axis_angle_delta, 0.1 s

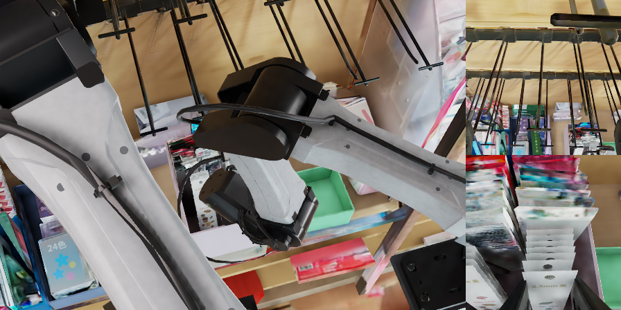R 308 21 246, 73 -2 -68, -2 -100 1, 32. L 279 242 825, 84 2 -54, 2 -100 1, 98. Camera -146 162 1227, 46 -13 -88, -27 -96 0

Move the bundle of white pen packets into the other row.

right position: 0.2 0.3 -0.6; rotation: -0.49 -0.55 0.68 1.0; gripper: 2.8
left position: 0.0 0.0 0.0
